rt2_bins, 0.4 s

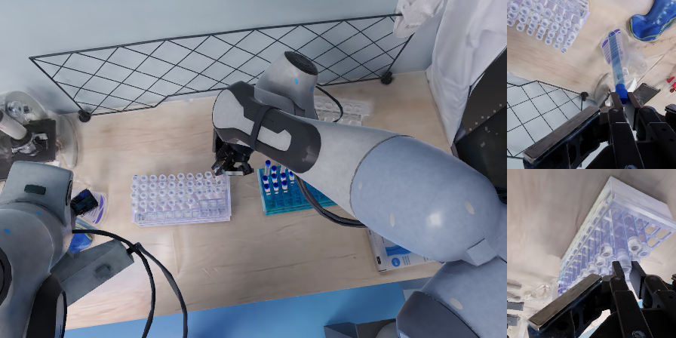R 467 72 155, -20 51 -84, -92 -39 -2, 15. L 343 320 373, 38 20 -90, -47 88 0, 11. Camera 171 30 979, 33 -4 -94, -14 -99 0

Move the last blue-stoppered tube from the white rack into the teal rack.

0 128 128 121 128 128 128 255 128 128 128 128 128 128 254
